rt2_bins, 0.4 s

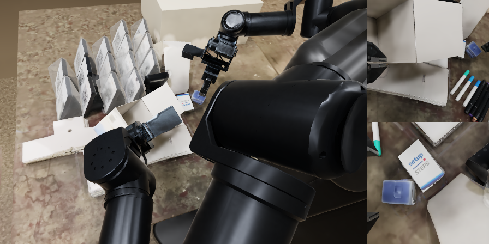R 347 -148 106, 3 4 -100, 50 -86 -2, 74. L 260 215 203, 30 -46 -83, -93 6 -36, 3. Camera -13 407 820, 34 -44 -83, -64 -76 14

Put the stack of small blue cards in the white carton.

0 133 125 117 125 131 125 75 128 128 128 128 128 128 255
